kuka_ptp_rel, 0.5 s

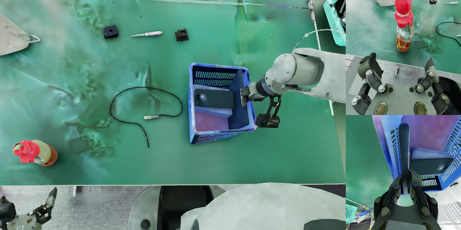R joints 12 -55 -33 -93 -133 -40 -36, 407 -137 114, 0 16 -99, -1 99 16, 8. L joints 46 7 49 -106 -4 8 78, 116 528 138, 88 15 -46, 17 -99 0, 115. Camera 151 195 853, 26 -10 -96, -3 -100 10

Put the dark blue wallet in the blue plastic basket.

R: PTP_REL {A1 1.33, A2 -0.76, A3 -1.80, A4 0.12, A5 1.91, A6 0.92, A7 0.94}
R: GRIP(0.0)
L: GRIP(115.0)
